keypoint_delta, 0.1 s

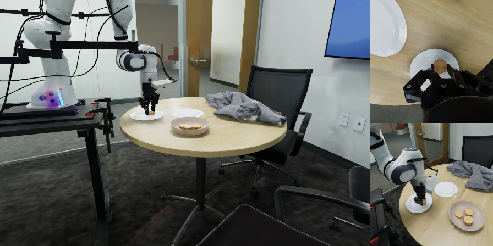R -190 374 1219, -1 100 0, -56 0 -83, 46. Camera 415, 0 34 94, 100 0 0

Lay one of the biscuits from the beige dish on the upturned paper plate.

R505502501478499467524500534
